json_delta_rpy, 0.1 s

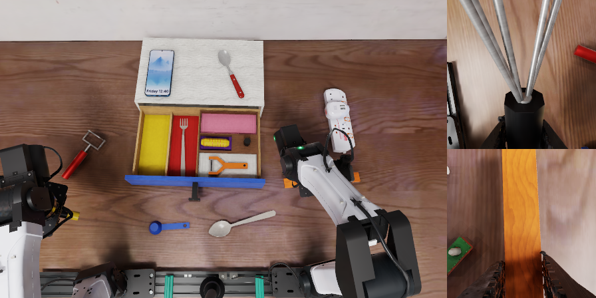R 259 -291 64, 6 -55 -83, -100 -7 -3, 25. L 168 362 193, 7 41 -91, 98 -19 -1, 20. Camera 75 -21 866, 32 -1 -95, -1 -100 1

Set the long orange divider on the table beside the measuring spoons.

{"right": {"position": {"x": -0.5, "y": -0.1, "z": 0.3}, "grip": 0.00}, "left": {"grip": 0.00}}
